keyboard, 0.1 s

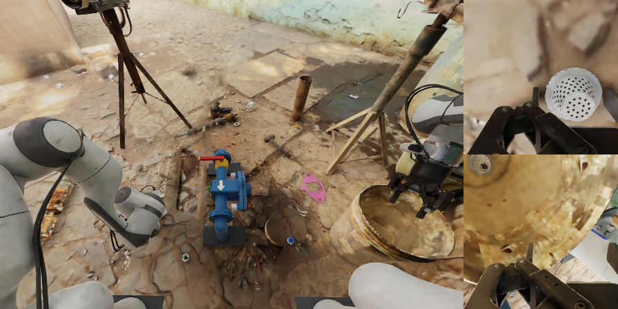R 547 546 229, -33 77 -55, 10 -55 -83, 81. L -399 914 295, -1 100 0, 49 0 -87, 73. Camera 919, 0 76 64, 100 1 0

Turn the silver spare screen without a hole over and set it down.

L> r1 x41
